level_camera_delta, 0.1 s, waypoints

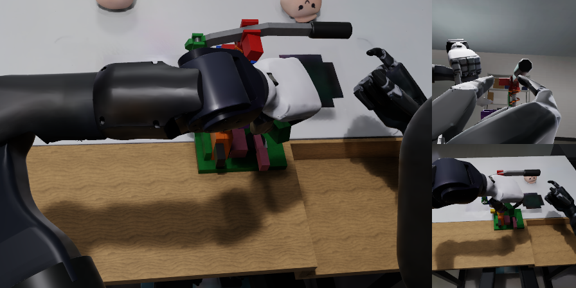R 313 536 511, -78 -61 -10, -8 -6 100, 30, tips -4 95 168, -4 143 185, -16 93 120, -33 96 122, -55 97 120. L 156 541 386, -9 98 16, 91 1 40, 17, tips 0 114 157, 0 155 167, 8 104 106, 27 105 107, 46 109 110. Camera 849, 11 83 54, 99 -13 0

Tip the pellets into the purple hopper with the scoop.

R500501500500500501506t500501500i500499500 L502499499501501500483t500500500i500500500
